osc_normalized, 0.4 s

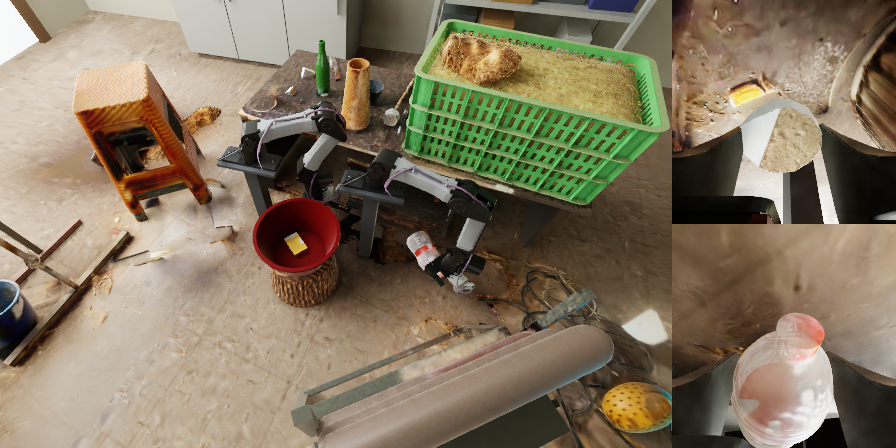R -37 -532 68, 6 8 -100, -74 67 1, 84. L 73 48 141, 4 -17 -98, -97 -25 0, 70. Camera -767 -314 1318, 55 16 -82, 27 -96 -1

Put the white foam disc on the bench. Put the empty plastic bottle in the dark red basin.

[0.002, -0.002, 0.000, 0.000, 0.000, 0.000, -0.81, -0.010, 0.077, 0.540, 0.184, -0.039, 0.075, -0.27]
